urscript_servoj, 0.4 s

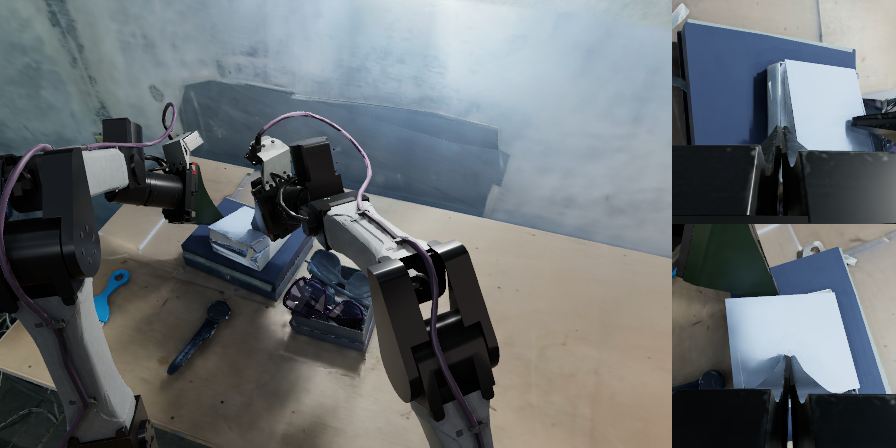R joints 42 135 109 -5 -31 -7, 410 248 120, 21 87 -44, 94 -31 -16, 0. L joints 30 109 74 -25 47 12, 412 331 100, 66 -46 -59, -13 -85 52, 0. Camera -85 -79 717, 65 24 -72, 34 -94 0
servoj([0.7264, 2.3539, 1.8980, -0.0890, -0.5381, -0.1150]) # right
rq_move(255) # right
servoj([0.5237, 1.8999, 1.2834, -0.4311, 0.8229, 0.2050]) # left
rq_move(255) # left

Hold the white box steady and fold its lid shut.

servoj([0.7617, 2.2959, 1.8011, -0.0505, -0.4789, -0.2332]) # right
rq_move(254) # right
servoj([0.5085, 1.9039, 1.2649, -0.4256, 0.7833, 0.1976]) # left
